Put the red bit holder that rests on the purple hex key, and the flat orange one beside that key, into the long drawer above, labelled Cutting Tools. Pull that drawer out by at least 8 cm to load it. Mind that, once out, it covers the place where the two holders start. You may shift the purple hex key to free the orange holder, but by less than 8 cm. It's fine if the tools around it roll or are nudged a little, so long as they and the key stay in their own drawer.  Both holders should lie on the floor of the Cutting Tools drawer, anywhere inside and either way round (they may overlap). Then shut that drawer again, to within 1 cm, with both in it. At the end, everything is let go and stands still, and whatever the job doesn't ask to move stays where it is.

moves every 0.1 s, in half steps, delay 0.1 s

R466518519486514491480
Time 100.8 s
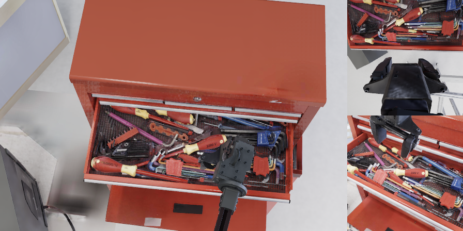C567 R520748325479597513403478510051

R427534541473524483480
R390550554475526473488
R371556561482534463500
R356560564500546458500
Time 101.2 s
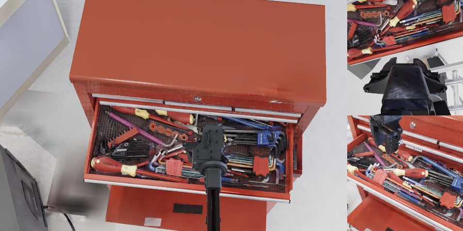C567 R511755331494600501409494541031

R345568570516556457500
R342576567531556464500
R346578564541550471500
R374576551533530482500
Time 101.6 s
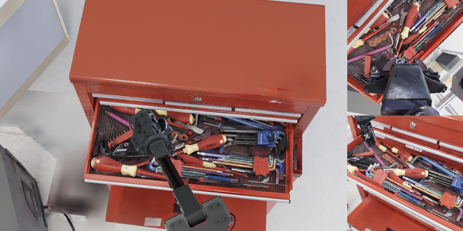C567 R489766344524597509440508579031

R402572547526518492500
R437572550515508496500
R458576551
R471572546
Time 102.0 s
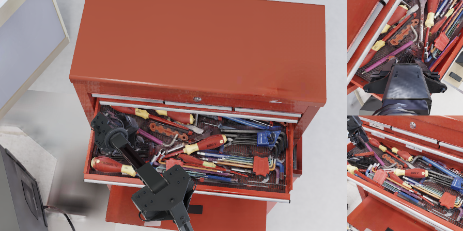C567 R474780355534592520452499588031

R478568541
R486540524
R493514510
R493496506
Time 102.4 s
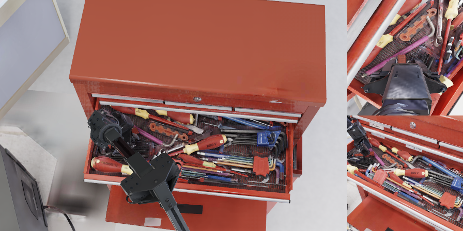C567 R471791360534592519451500587031

R491494505
R491494505
R492496503
R495496502
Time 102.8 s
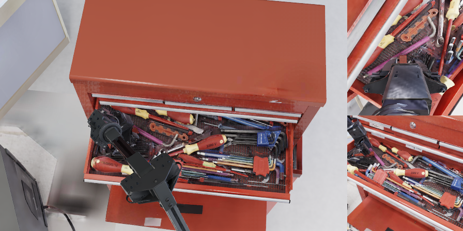C567 R470791361534592520451499587031

hold
R496498500
hold
R499512502
R502526505
R504530506
R505530504
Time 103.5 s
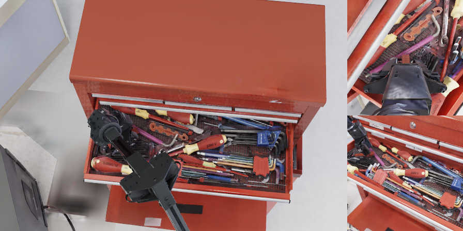C567 R470794362533592521450498587031

R505520504
R505514503
R506508501498502499470
R506504501498502499470
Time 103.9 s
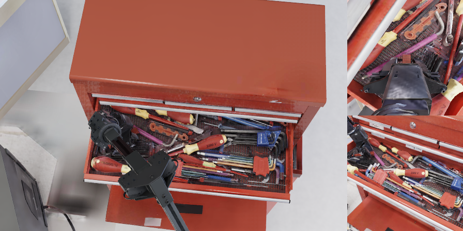C567 R470796362533592521450498586026

R504504500498502499479
R504504502498502499479
R506504501498502499479
R505504498
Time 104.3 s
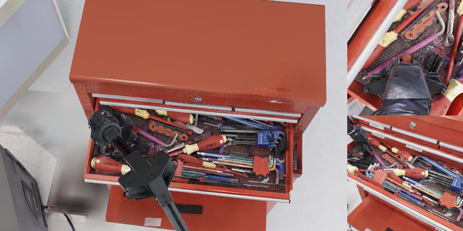C567 R470796362533592521450498586022

R504502500
R504502500
hold
R507498499504508500490
R511492501509516500490
R514488502517520501490
R513484500522518506490
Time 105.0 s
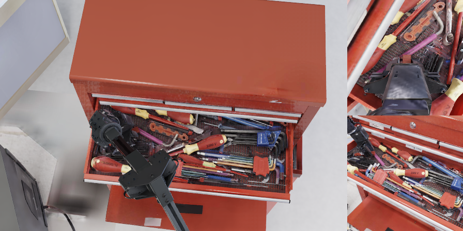C567 R471796363535591523459492591022

R513478491515512514490
R517470488509506518490
R527450484500492518490
R530436479491478518490
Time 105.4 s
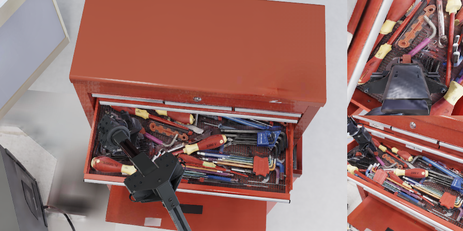C567 R475793362529592528464484592022

R536438475484452510490
R536442480485428504490
R537456473491424500490
R535464472496426498490
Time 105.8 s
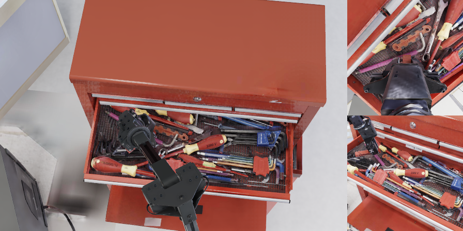C567 R482785357516596523430494571022

R537472469497426496490
R537478469500428496490
R545484466497430496490
R551490462493432497490
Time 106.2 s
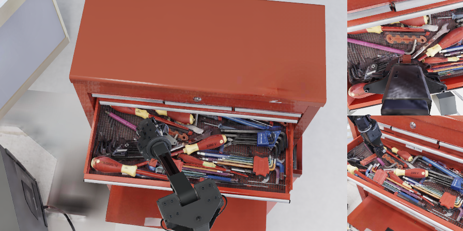C567 R490782351506597523402501522022

R560496462493436501490
R565500460493440506490
R566504465497454507490
R561506469502468510490
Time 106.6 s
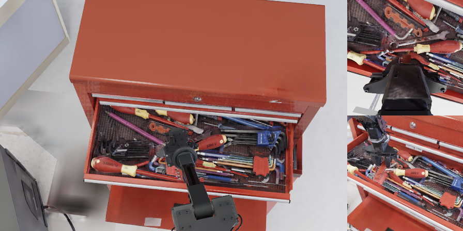C567 R500783343494599515404499472022

R544518477503484508490
R532526484502498505490
R516532490
R511536492
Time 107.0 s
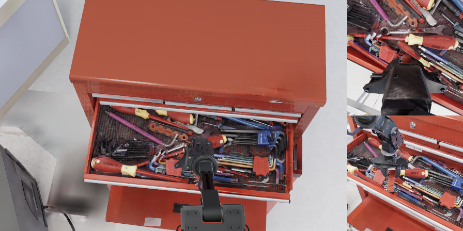C567 R508786339488598515408495461022

R503526493
R501514494
R497504496498500499514
R497502496498500499513
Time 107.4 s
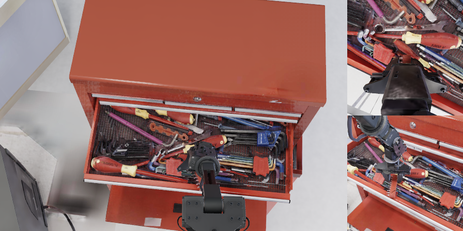C567 R510790339488598515408494461022

R495502496500498500511
R495500497
R495500496
hold
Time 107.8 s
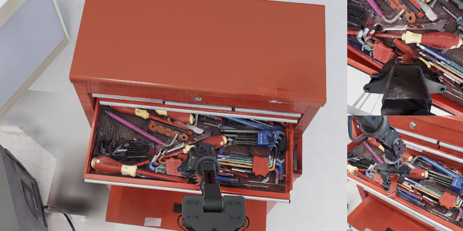C567 R510791338488598515408494462034

hold
hold
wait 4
R500474504
R502446505
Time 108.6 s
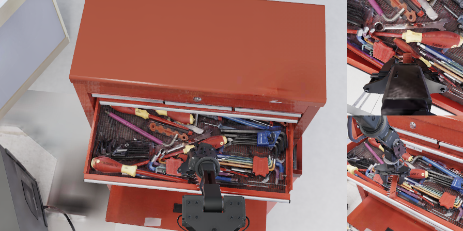C567 R509791338487598514408493462034

R490450511511500510500
R479464521523498517500
R455480529531490528493
R441486540539486534493
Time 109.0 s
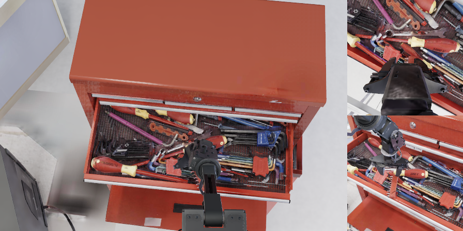C567 R506784340478595522410489458033

R435490549542482524500
R432492554543480512500
R433500552537476502500
R439504549529476494500
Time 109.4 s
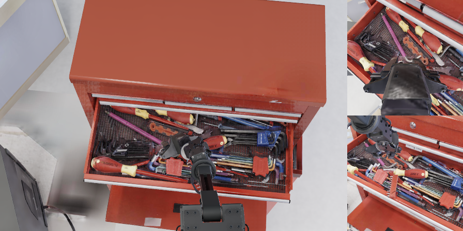C567 R494780350460579547418492443027

R448526553518474500500
R455546554510470507500
R471560551502478510500
R484558548499486511500
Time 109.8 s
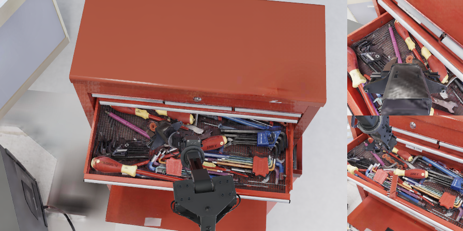C567 R486786360452573549429502429027

R493544539498488508500
R499534530498488504500
R504518520499494502500
R500506509
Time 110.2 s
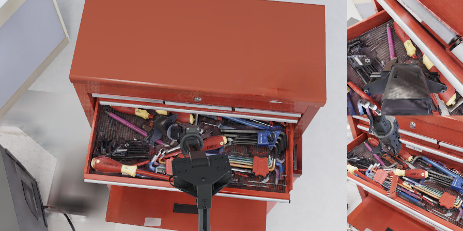C567 R484793367446571545436499423027

R500500504
R500498504
hold
R501498503
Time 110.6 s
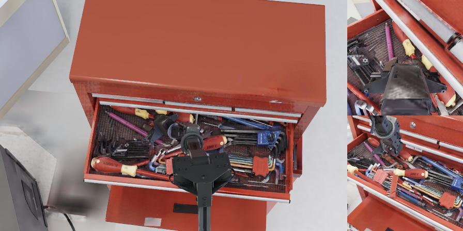C567 R484794367445571544436499423027

hold
hold
hold
hold
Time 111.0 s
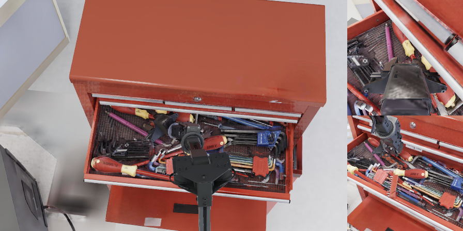C567 R484794367445571544436498423027

hold
R502508501501494498500
R502518501502486496500
R503520499501482498500
R503520499498480499500
R503516499499486497500
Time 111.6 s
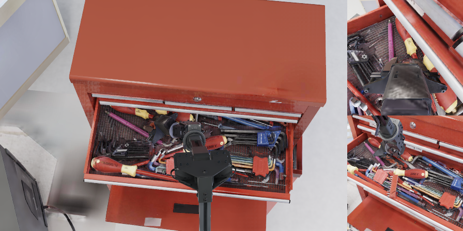C567 R484796367441571539444499417027

R501518494499492497500
R501514494
R502510496
R500510496496500498473
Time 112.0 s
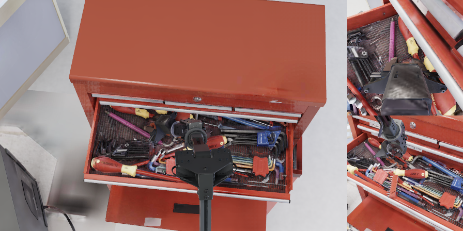C567 R484797367439571536448499415027

R501512494496500498473
R503510495499500497480
R500508496499500497480
R500506496498500499480
R499504497
R499504497
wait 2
R491486500505500509490
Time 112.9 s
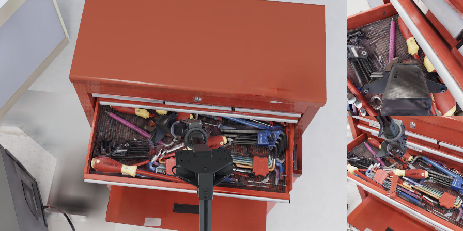C567 R484797367439571536448499414021

R481468502510502516490
R470472499511494519490
R457474497509484518490
R445474498509480513490
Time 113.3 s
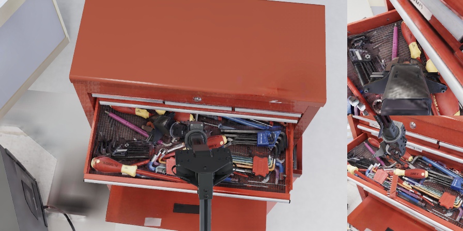C567 R481796367433565537451499413021

R432476494510478511490
R434470489506490510490
R447464481503504508490
R478446476500520496490
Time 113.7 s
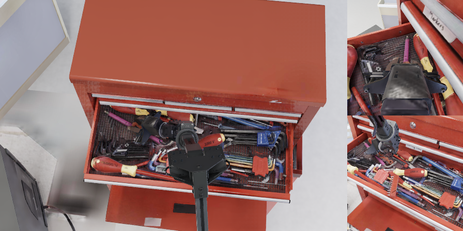C567 R472794366426558533457497410021

R502430468496530485490
R542422473496534485490
R572428479496532485490
R603452469495532487490
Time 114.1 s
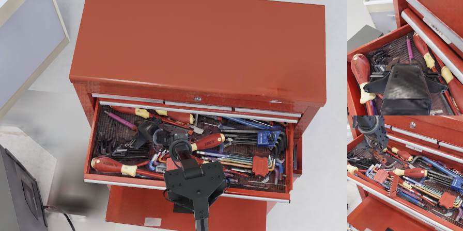C567 R475786359440568542440496420021

R623466461498536490490
R638478457497550492490
R644480458497558492490
R650490459496576494490
